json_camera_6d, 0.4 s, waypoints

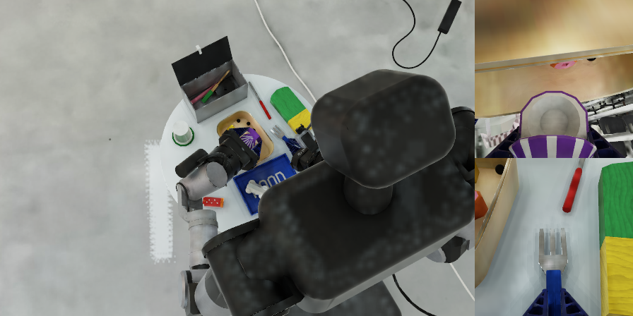R 155 -49 1432, -58 -41 70, 71 -67 20, 12. L 45 -62 1368, 45 -42 79, -69 -73 1, 50. Camera 1377, 0 -28 -96
{"right": {"position": [0.155, -0.049, 1.432], "rotation": [-0.391, -0.615, -0.685, 0.713, -0.673, 0.197], "gripper": 0.012}, "left": {"position": [0.045, -0.062, 1.368], "rotation": [-0.571, 0.544, 0.614, -0.687, -0.727, 0.005], "gripper": 0.050}}

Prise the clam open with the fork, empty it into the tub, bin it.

{"right": {"position": [0.157, -0.048, 1.434], "rotation": [-0.399, -0.621, -0.675, 0.718, -0.669, 0.191], "gripper": 0.025}, "left": {"position": [0.046, -0.061, 1.369], "rotation": [-0.572, 0.544, 0.614, -0.685, -0.728, 0.007], "gripper": 0.008}}
